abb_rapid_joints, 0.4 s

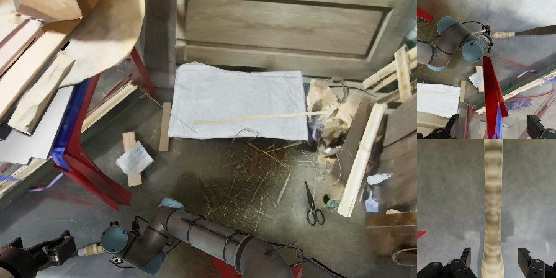R joints 143 -21 57 -139 -86 -41, 409 395 53, 8 21 -97, -99 -6 -9, 66. L joints 58 -130 111 -98 -76 -27, 363 391 641, 50 -2 -87, 2 100 -1, 88. Camera 239 86 1311, 38 -7 -92, -17 -99 0
T_ROB_R: MoveAbsJ [142.8,-20.7,57.3,-138.9,-86.4,-40.6], vmax, fine, tool0;
T_ROB_R: g_MoveTo 65.6;
T_ROB_L: MoveAbsJ [58.2,-129.5,110.6,-97.5,-75.9,-27.4], vmax, fine, tool0;
T_ROB_L: g_MoveTo 87.6;

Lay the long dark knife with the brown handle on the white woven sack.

T_ROB_R: MoveAbsJ [142.5,-18.9,56.2,-139.6,-86.3,-40.9], vmax, fine, tool0;
T_ROB_R: g_MoveTo 64.2;
